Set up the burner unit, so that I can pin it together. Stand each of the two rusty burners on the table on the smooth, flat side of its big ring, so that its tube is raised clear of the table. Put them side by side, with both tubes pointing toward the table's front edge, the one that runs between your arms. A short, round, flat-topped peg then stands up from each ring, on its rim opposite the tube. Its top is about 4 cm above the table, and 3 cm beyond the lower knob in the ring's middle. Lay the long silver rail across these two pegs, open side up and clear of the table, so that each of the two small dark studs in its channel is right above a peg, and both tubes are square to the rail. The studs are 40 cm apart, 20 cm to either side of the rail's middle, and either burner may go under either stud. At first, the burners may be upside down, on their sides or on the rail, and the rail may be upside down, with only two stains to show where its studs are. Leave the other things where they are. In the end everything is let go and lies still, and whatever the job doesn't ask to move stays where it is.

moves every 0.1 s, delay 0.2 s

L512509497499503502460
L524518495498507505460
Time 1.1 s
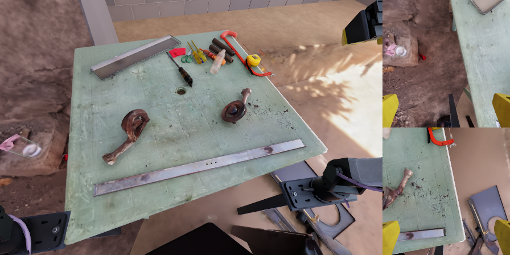C558 R601548342493588546599499515094 L382546313494587548599500513094

L533524493497509507470
L522514495500505507491
L519512497502504507495
L520515498502504508500
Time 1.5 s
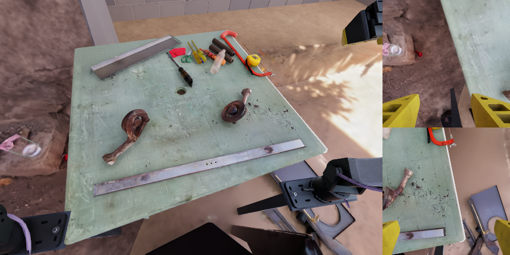C558 R601548342493588546599499515094 L392552310497590544600503502049

L528521496500506509500
L520515498501503507500
L518514499502502507500
L519516499502502508500
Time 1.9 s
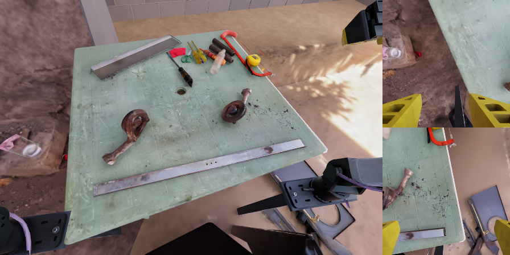C558 R601548342493588546599499515094 L401559308495591542599510491047

L527521497501505508500
L519515498501503506500
L518515499502502507500
L521516499502502507500
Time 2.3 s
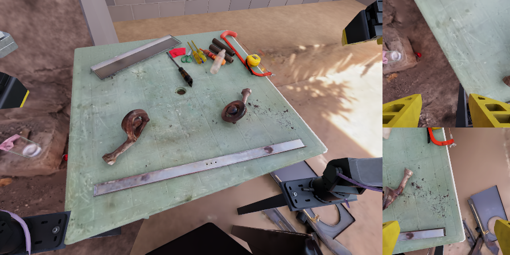C558 R601548342493588546599499515094 L411566306492591540597516481047

L528522497501505508500
L520518499501502507500
L519519500501502507500
L522520500501503507500
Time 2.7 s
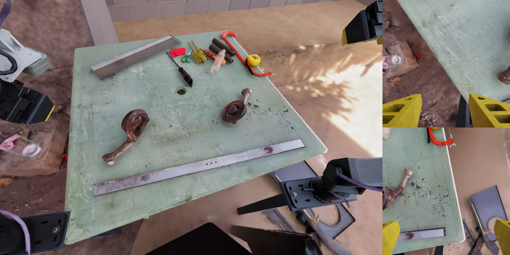C558 R601548342493588546599499515094 L420572304490591540593522472047

L528524497500505509500
L521519498500503507500
L520519499501503507500
L522519498501503507500
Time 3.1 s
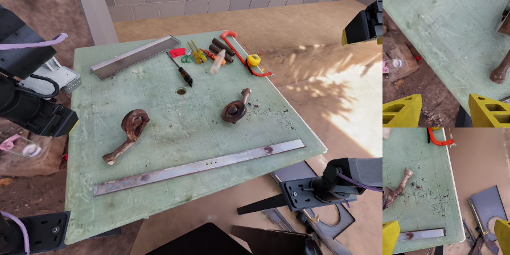C558 R601548342493588546599499515094 L429579302487592538589528463047

L528524497500505509500
L521520498500504507500
L520520498501504507500
L522519497501505507500
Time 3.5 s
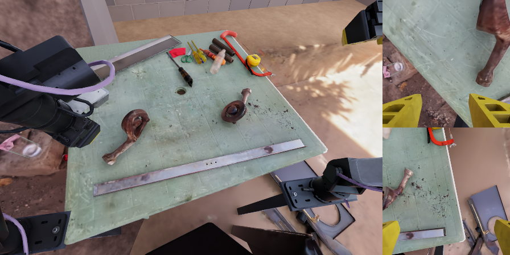C558 R601548342493588546599499515094 L440587300484592536582533454047

L527523496500506509500
L522520498500505507500
L519514501501503506500
L517507502503503504500
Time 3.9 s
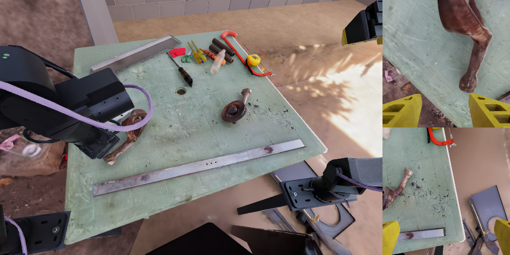C558 R601548342493588546599499515094 L446594298480592535576537447047

L517506502503503504500
L515506501502503504500
L511505502502502503500
L508503503503501503500
